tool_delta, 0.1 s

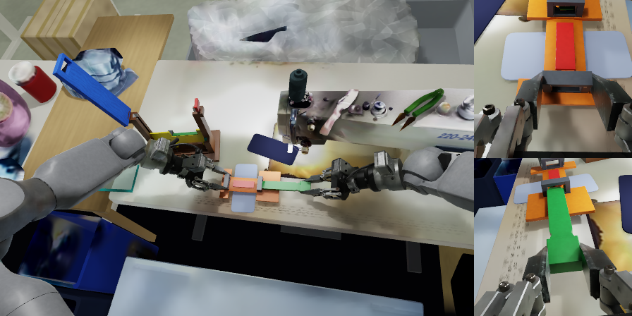R 51 837 320, -87 48 11, 13 2 99, 30. L -169 837 352, 75 66 -9, -12 1 -99, 42. Camera 870, -15 88 45, 99 16 0

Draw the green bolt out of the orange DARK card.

R495500504500500500470 L496501505500500500458
